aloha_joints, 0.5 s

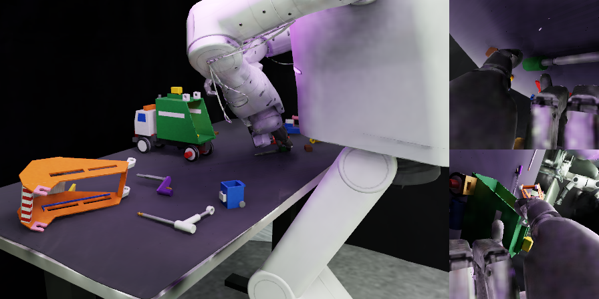R joints 85 -43 -2 70 -53 38 2, 484 -113 183, -49 68 -54, -81 -15 56, 26, tips -39 -78 199, -35 -109 197, -18 -75 99, 1 -78 91, 19 -87 80. L joints 77 -7 -30 80 -81 -16 -16, 308 -191 16, -26 -47 -85, 87 -49 0, 36, tips -46 73 198, -43 118 198, -17 75 101, 3 76 93, 21 82 84. Camera -227 922 338, 54 -80 -26, -83 -56 0
[1.346, -0.124, -0.531, 1.403, -1.410, -0.275, -0.279, 0.38, -0.046, 0.073, 0.198, -0.043, 0.118, 0.198, -0.017, 0.075, 0.101, 0.003, 0.076, 0.093, 0.021, 0.082, 0.084, 1.478, -0.758, -0.040, 1.216, -0.920, 0.660, 0.027, 0.27, -0.039, -0.078, 0.199, -0.035, -0.109, 0.197, -0.018, -0.075, 0.099, 0.001, -0.078, 0.091, 0.019, -0.087, 0.080]

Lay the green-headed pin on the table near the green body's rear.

[1.316, -0.126, -0.507, 1.391, -1.441, -0.260, -0.279, 0.41, -0.046, 0.074, 0.198, -0.043, 0.117, 0.198, -0.017, 0.075, 0.101, 0.003, 0.076, 0.093, 0.021, 0.082, 0.084, 1.478, -0.758, -0.040, 1.216, -0.920, 0.660, 0.027, 0.29, -0.039, -0.078, 0.198, -0.035, -0.108, 0.196, -0.018, -0.075, 0.099, 0.001, -0.078, 0.091, 0.019, -0.087, 0.080]
